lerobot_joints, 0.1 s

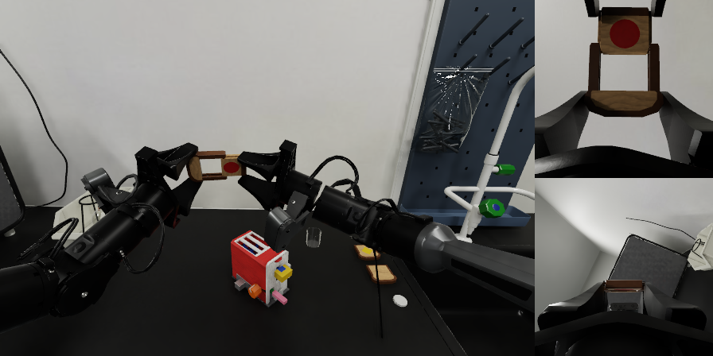R joints 23 105 -82 -57 -53 -53, 402 20 374, 39 89 26, 42 8 -90, 48. L joints -22 84 -53 8 -45 -84, 401 112 381, 84 -39 37, 42 6 -90, 67. Camera -1 -16 531, 92 0 -39, 0 -100 0
{"right_j1.pos": 22.8, "right_j2.pos": 104.9, "right_j3.pos": -81.6, "right_j4.pos": -57.5, "right_j5.pos": -52.9, "right_j6.pos": -52.9, "right_grip.pos": 56, "left_j1.pos": -22.3, "left_j2.pos": 84.3, "left_j3.pos": -52.7, "left_j4.pos": 8.0, "left_j5.pos": -44.8, "left_j6.pos": -84.1, "left_grip.pos": 79}

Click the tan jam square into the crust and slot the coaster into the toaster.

{"right_j1.pos": 23.3, "right_j2.pos": 105.2, "right_j3.pos": -82.2, "right_j4.pos": -57.7, "right_j5.pos": -52.7, "right_j6.pos": -52.6, "right_grip.pos": 5, "left_j1.pos": -22.3, "left_j2.pos": 84.4, "left_j3.pos": -52.7, "left_j4.pos": 8.5, "left_j5.pos": -44.9, "left_j6.pos": -84.1, "left_grip.pos": 31}
